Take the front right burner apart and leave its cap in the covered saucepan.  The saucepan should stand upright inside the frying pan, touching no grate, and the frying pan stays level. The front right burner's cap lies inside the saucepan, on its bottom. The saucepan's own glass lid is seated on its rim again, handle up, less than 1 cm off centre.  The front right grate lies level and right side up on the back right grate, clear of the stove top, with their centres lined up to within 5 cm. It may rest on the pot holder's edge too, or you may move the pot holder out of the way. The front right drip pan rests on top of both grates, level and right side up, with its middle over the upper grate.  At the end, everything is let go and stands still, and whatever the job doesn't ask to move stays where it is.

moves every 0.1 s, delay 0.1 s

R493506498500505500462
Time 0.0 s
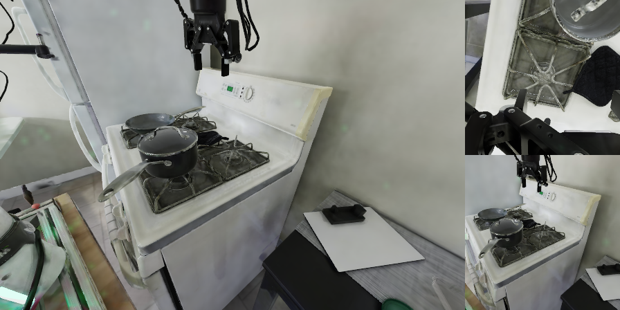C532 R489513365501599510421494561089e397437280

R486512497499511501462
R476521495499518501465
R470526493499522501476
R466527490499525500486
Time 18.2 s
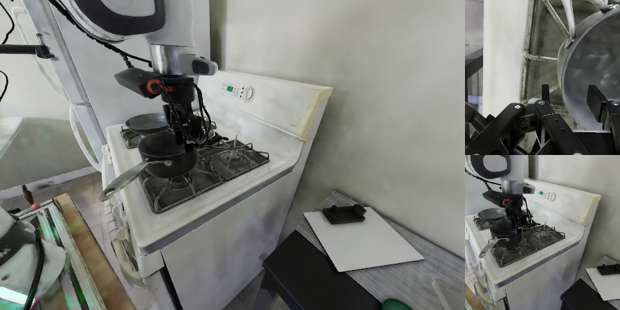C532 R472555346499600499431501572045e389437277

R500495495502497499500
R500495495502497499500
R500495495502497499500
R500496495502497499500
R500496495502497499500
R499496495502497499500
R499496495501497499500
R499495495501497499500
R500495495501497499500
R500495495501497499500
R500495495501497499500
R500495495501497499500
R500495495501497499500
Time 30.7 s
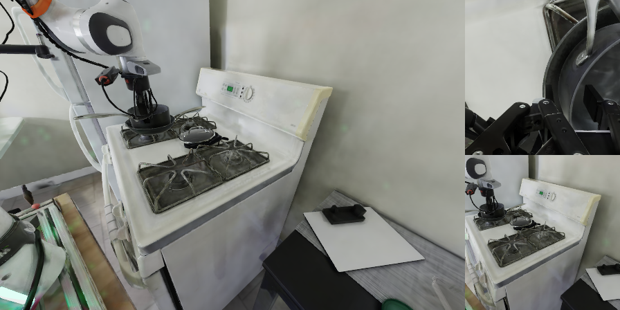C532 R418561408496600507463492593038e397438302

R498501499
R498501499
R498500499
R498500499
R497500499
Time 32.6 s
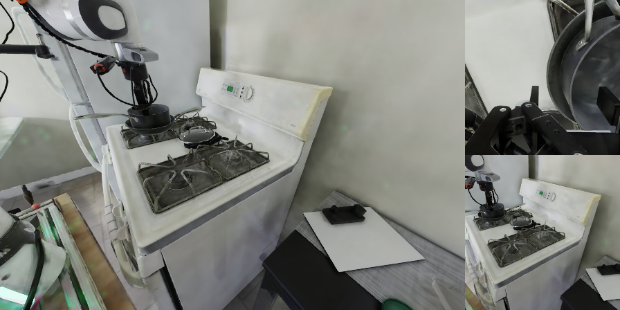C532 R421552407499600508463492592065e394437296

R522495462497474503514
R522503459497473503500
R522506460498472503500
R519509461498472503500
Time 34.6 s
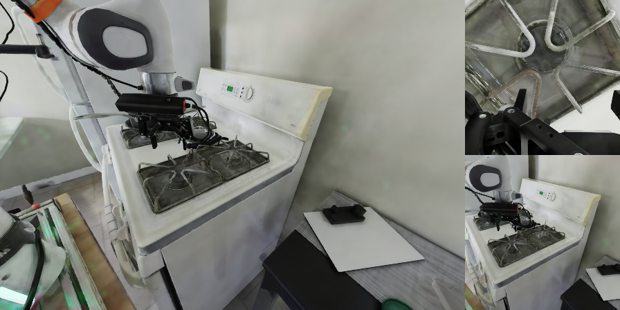C532 R457567360499600500400499496089e395437282

R514513490500488500500
R513512492500490500500
R512512494500491500500
R511512494500491499500
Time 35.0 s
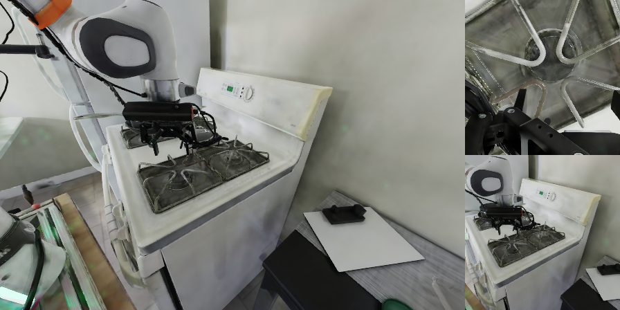C532 R459570357499600500401499487089e397437283

R511511494500491499500
R511511494500492500500
R510509495500493500500
R510506496500495500500
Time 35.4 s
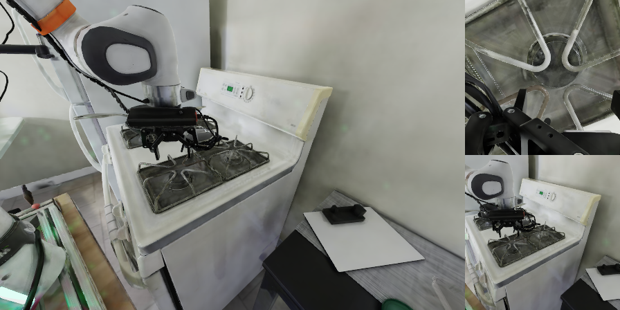C532 R460573356500600500402500480089e398437284

R508504497500496500500
R508503498500497500500
R508502498
R508502498
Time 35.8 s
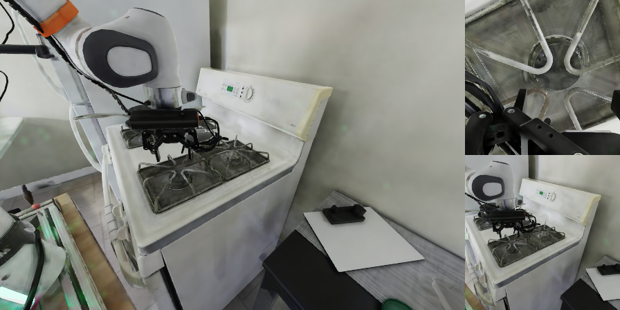C532 R460574356499600500402500479089e399437285

R508502498
R508502498
R508502498
R507502498
R505502499
R503501501
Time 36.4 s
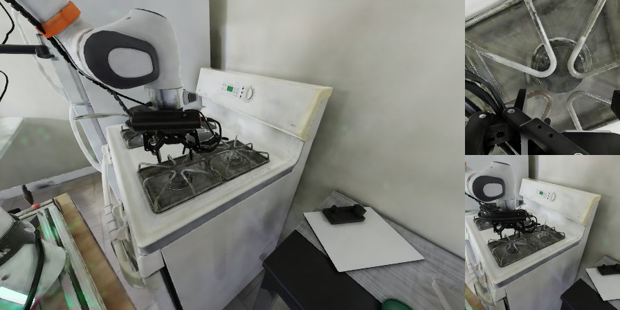C532 R462574355500600500403500477089e399437285

R502500502
R501499503
R501498503
R501499502
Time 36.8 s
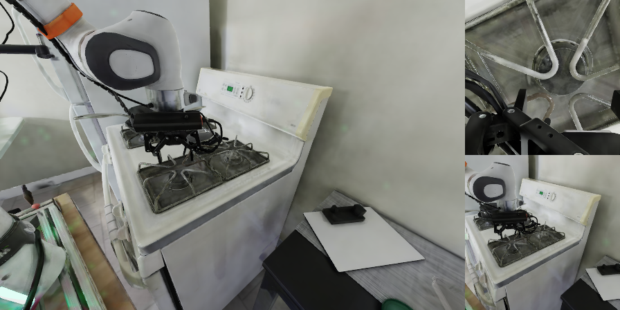C532 R462575355500600500403500477089e400437286

hold
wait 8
R499504500
R498508499
R499513499
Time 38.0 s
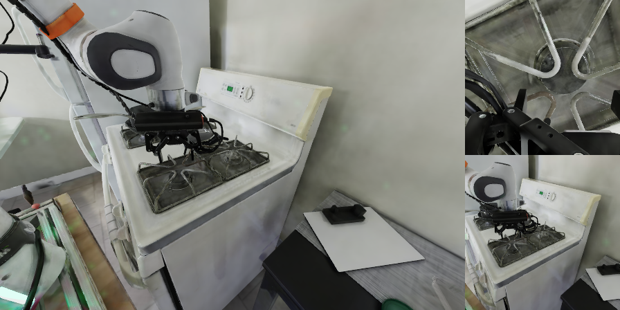C532 R462575355500600500403500477089e400437286

R499517500
R499519500
R498519500
R497517499
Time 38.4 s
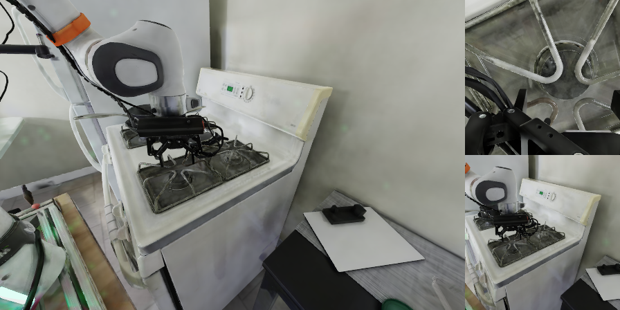C532 R463579355500600499403499477089e403437289

R497512499
R496510500
R496509500
R496510500
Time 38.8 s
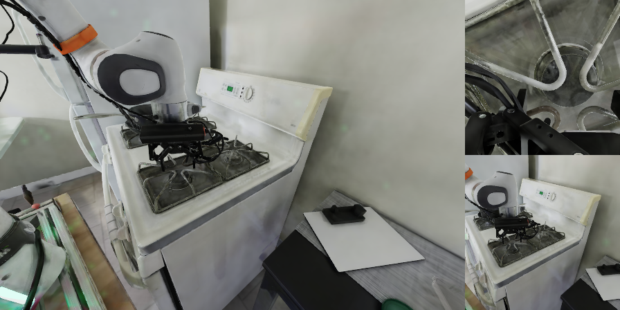C532 R463582355500600499403499477089e405437293

R496511500
R495509500
R495506500
R495503500501501500460
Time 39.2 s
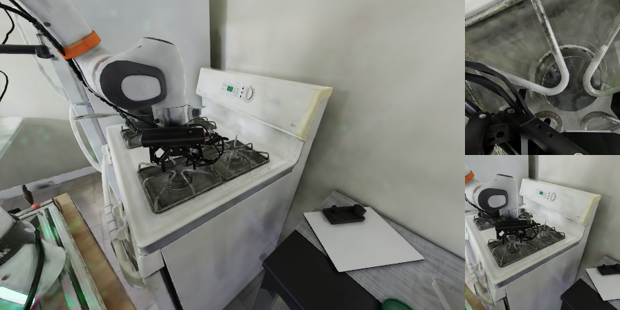C532 R463585355500600499403499476089e407437295

R495501500501501500460
R495501501501501500460
R495501500501501500460
R495501500501501500460
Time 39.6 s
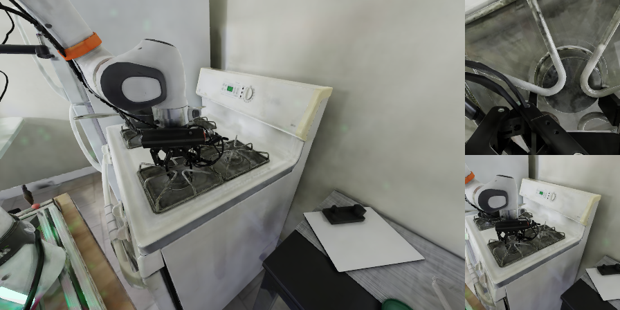C532 R463585355500600499403499476068e407437295

R495501500501501500460
R495501500501501500460
R496501500
R496501500
R496501500
R496501500
R496501500
R496501500
R496501500
R496501500
R496501500
R496501500
R496501500
R496501500
R496490500
R496479500
R497461500
R498443500
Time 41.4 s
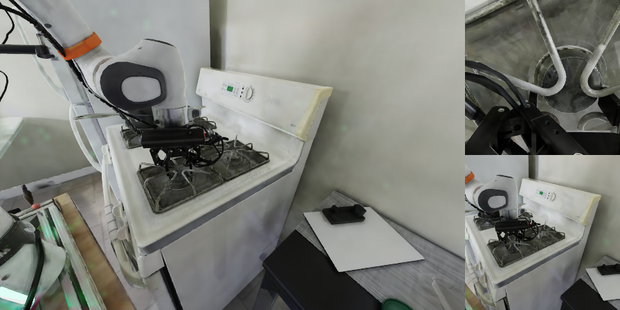C532 R463585355500600498403499476068e406437294

R503429504
R508421507
R519435514
R529452520
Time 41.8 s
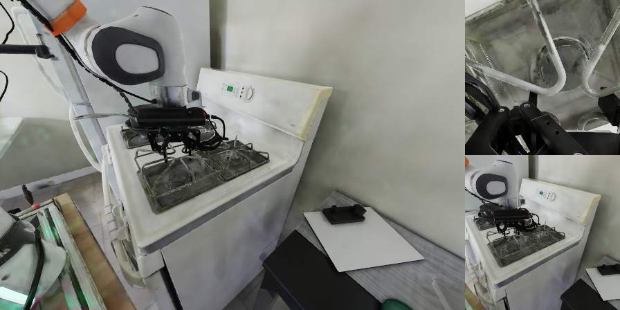C532 R463573356499600499403498476068e400437286

R536469524
R541482526
R544490529
R546493532
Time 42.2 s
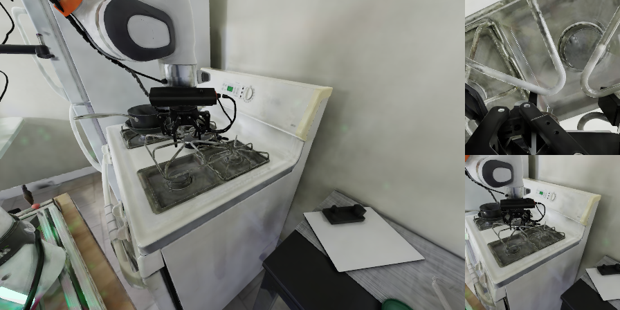C532 R470562362501600502403501477068e400437285

R537494526
R537493528
R537492529
R540490533
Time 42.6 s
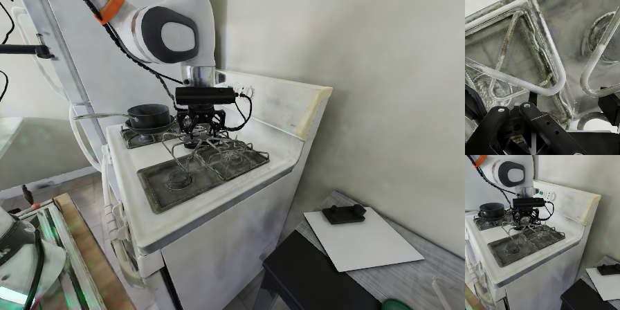C532 R482563370502600500403502478068e409438297

R532489527
R534490529
R535491530
R539490533
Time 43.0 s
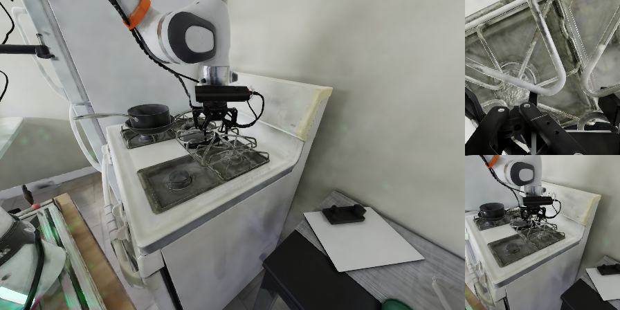C532 R492563377502600500403502478068e415441305

R531491526
R532494526
R532497526
R527505522
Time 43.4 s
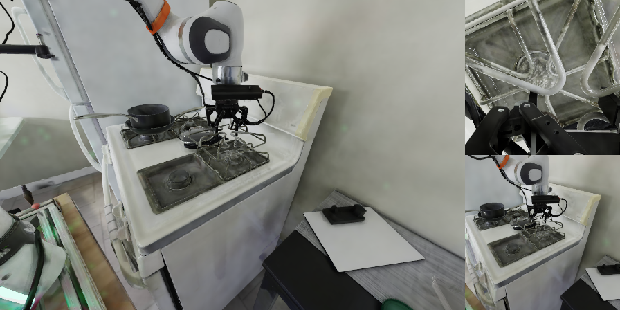C532 R501564384502600500403502478068e421444312

R522512518
R513518512
R508518508
R506510507
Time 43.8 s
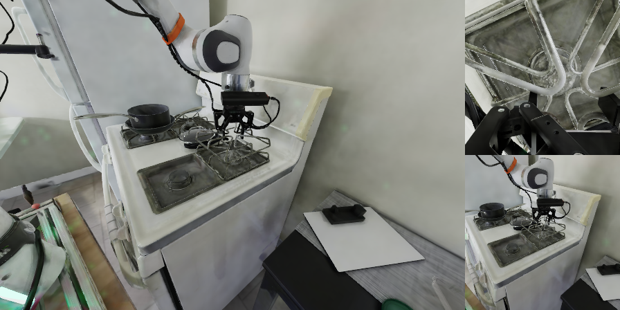C532 R506570388501600498403500478068e426448318

R506505507
R506502508
R505501508503499500490
R505501507
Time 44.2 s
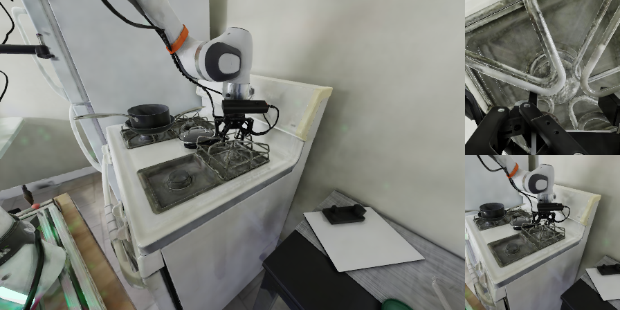C532 R506575388500600497403499477067e428450320

R504502506
R504505505
R503507504
R503510504
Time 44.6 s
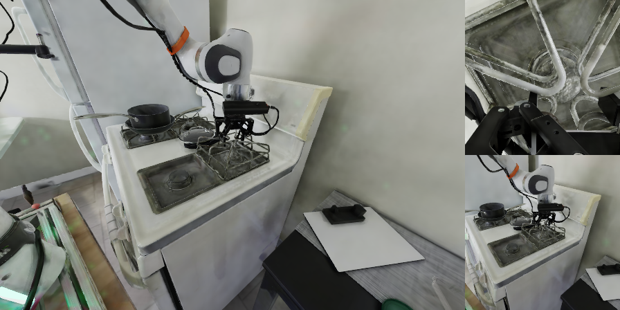C532 R507575389500600498403500477067e429451321

R503509503
R502508502
R502508502500500501522
R502507502500500501521
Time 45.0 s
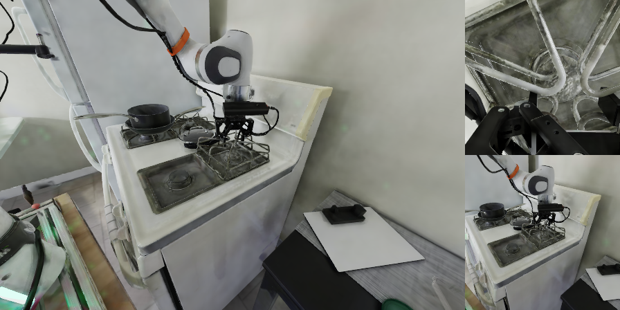C532 R507576389501600499403500477067e429451321

R502507501500500501521
R503506502501500501515
R503503502
R502502502
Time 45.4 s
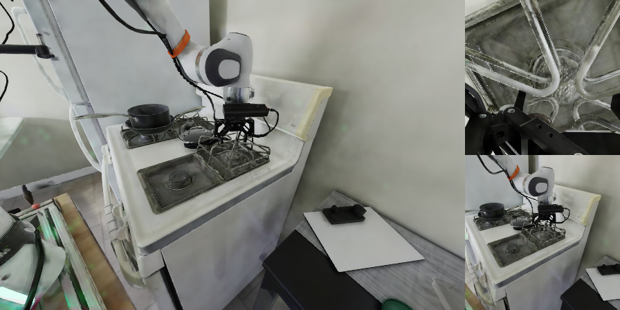C532 R507577389500600499403500477089e429451321

R501502503
R501502503
R501502503
R501502503
R500502503
R500502503
R500502503
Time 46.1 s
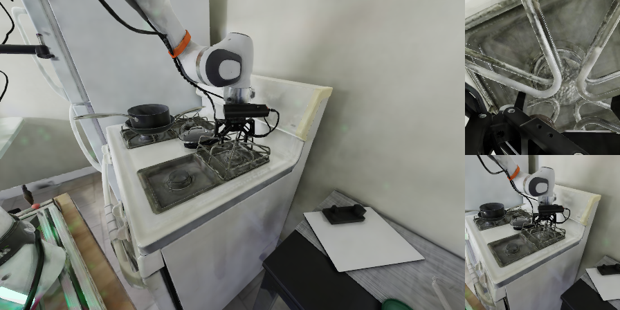C532 R507578389500600499403500477089e430452321

R500501503
R500501503
R501501502
hold
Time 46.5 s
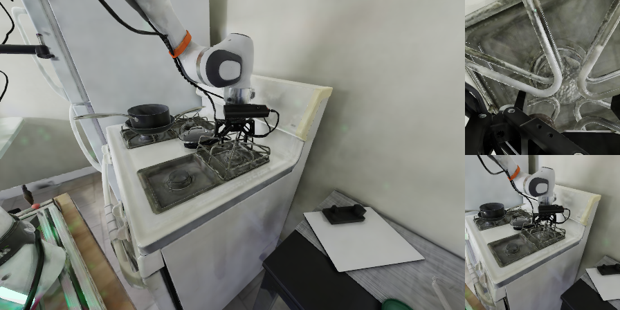C532 R507578389500600500403500477089e430452321

hold
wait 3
R499490500
R499480500
R494465495499502500500
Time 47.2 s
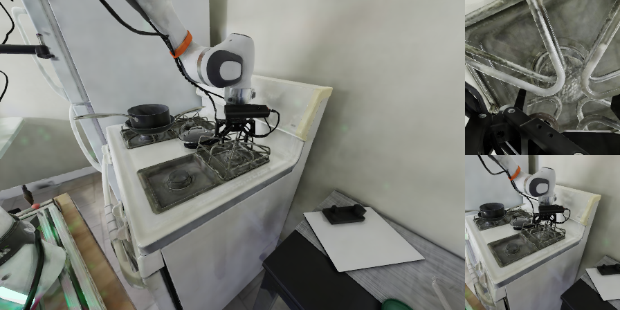C532 R508577390500600500403500477089e430452321

R486453488499503501500
R473459477498508501500
R463469467498512501500
R454483459497515501500
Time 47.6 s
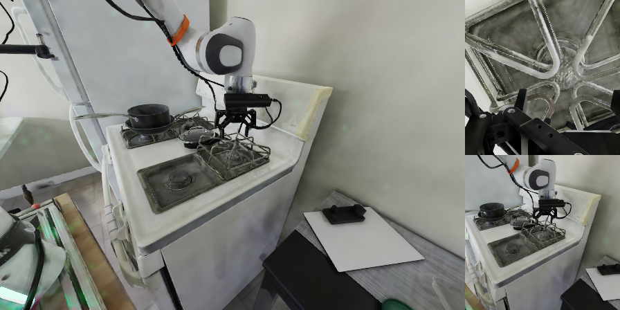C532 R507568390500600502402500479089e427449318

R449492454497516501500
R448496454497516500500
R450496454498516498500
R452496455498517497500
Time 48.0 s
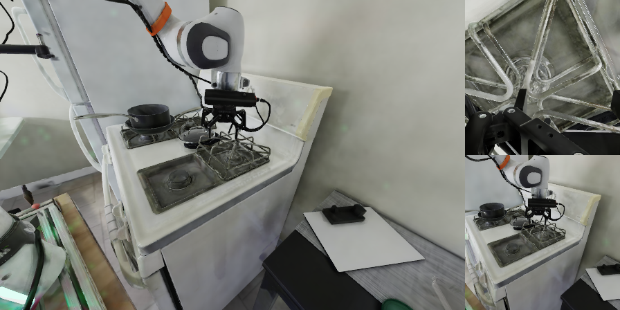C532 R495567381497600501400497493089e420443310

R452496456499517497500
R453495457499517497500
R454500458499517497500
R455505459499517497500
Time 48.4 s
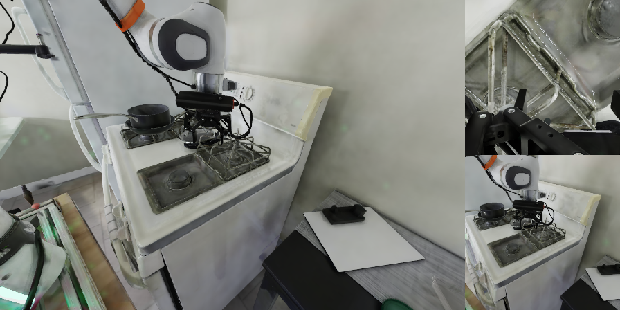C532 R483567371497600500400497509089e412439301

R455509460500516497500
R466506470500512497500
R471508474500511497500
R476510478500510497500
